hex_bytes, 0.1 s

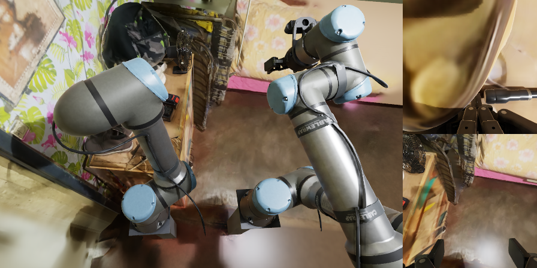R 278 559 559, -5 88 47, 100 1 8, 87. L -371 972 597, -1 100 -6, 100 0 -6, 0. Camera 988, 1 87 48, 100 -1 0

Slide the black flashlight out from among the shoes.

80080080080080080001B7FC845800800800800FF5
